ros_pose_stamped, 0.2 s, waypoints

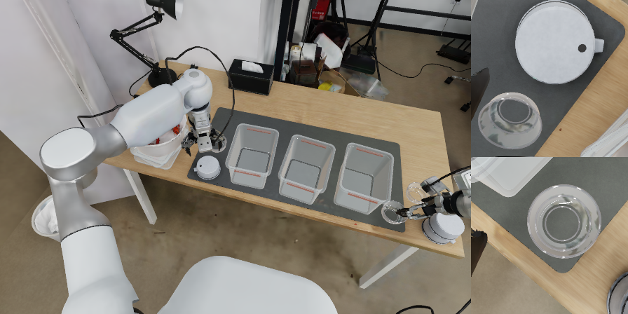R 549 -415 114, 33 27 -90, 63 -78 0, 101. L 582 274 113, 0 0 -100, -48 88 0, 101. Camera 37 7 924, 56 16 -81, 26 -97 -1
right_pose: {position: {x: 0.5490, y: -0.4149, z: 0.1143}, orientation: {x: -0.920, y: -0.325, z: -0.207, w: 0.071}}
right_gripper: {position: 0.1014}
left_pose: {position: {x: 0.5818, y: 0.2736, z: 0.1127}, orientation: {x: 0.250, y: -0.968, z: -0.001, w: 0.001}}
left_gripper: {position: 0.1014}

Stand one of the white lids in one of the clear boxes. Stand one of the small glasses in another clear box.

right_pose: {position: {x: 0.5504, y: -0.4136, z: 0.1042}, orientation: {x: -0.920, y: -0.325, z: -0.208, w: 0.070}}
left_pose: {position: {x: 0.5826, y: 0.2728, z: 0.1019}, orientation: {x: 0.250, y: -0.968, z: -0.001, w: 0.001}}
